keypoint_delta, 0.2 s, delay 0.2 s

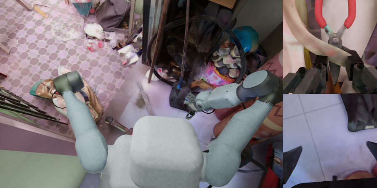R 349 1229 312, 0 100 0, 63 -1 78, 101. L -538 1311 463, -40 91 -3, 46 23 85, 21. Camera 1427, 1 94 35, 100 -1 0

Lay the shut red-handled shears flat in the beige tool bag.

R500500500498500497504500504 L489533508497498470518507506
